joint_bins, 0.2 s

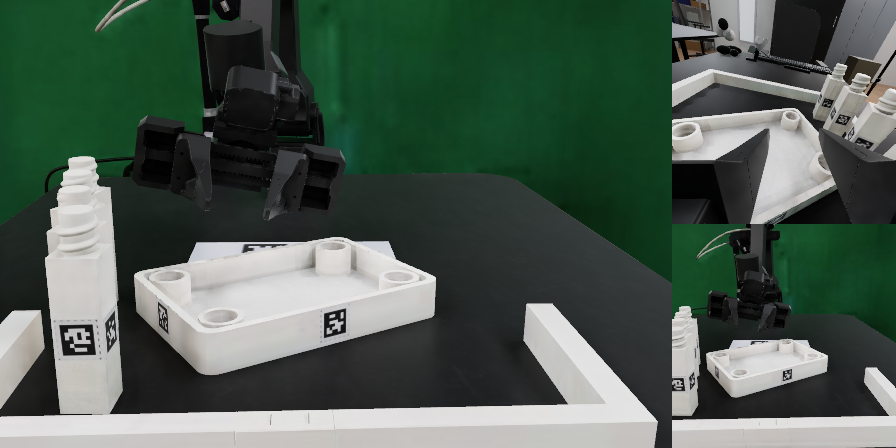R joints -15 101 24 62 -13 -15, 409 -71 84, 97 -3 -25, 2 -98 19, 45. Camera 1009 -67 230, -96 13 -26, 13 99 1

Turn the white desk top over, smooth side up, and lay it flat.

147 115 172 32 134 73 137
